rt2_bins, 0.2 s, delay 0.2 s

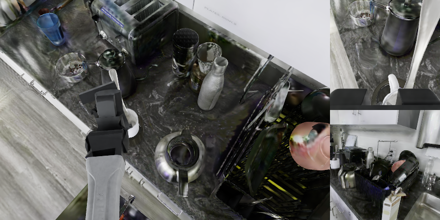R 265 285 138, 35 60 -72, 89 -46 4, 8. Camera 152 5 782, 34 27 -90, 63 -78 1

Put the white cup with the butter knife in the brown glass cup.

0 129 128 122 129 127 128 255
